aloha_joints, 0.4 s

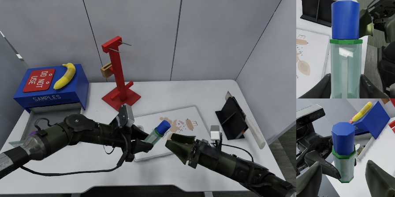R joints 23 63 -13 -53 -54 75, 194 -72 249, 46 89 -4, 66 -37 -66, 50. L joints -31 78 -46 -73 46 84, 201 -1 223, 6 -86 -51, -94 -23 26, 33. Camera -11 -10 699, 63 2 -78, 1 -100 -2
[-0.548, 1.359, -0.807, -1.270, 0.801, 1.465, 0.33, 0.406, 1.095, -0.235, -0.921, -0.948, 1.312, 0.50]

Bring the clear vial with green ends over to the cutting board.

[-0.552, 1.364, -0.809, -1.284, 0.796, 1.469, 0.00, 0.406, 1.095, -0.235, -0.921, -0.948, 1.312, 0.50]
